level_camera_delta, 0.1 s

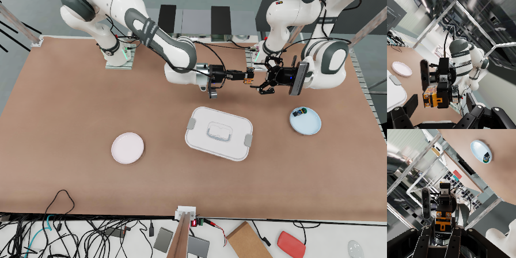R 239 559 435, 100 0 -3, 2 70 71, 31. L 249 559 433, -100 2 6, 2 -70 71, 89. Camera 933, 0 95 33, 100 0 0

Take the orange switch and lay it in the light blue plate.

R499499500500500500469 L489497500502498503500
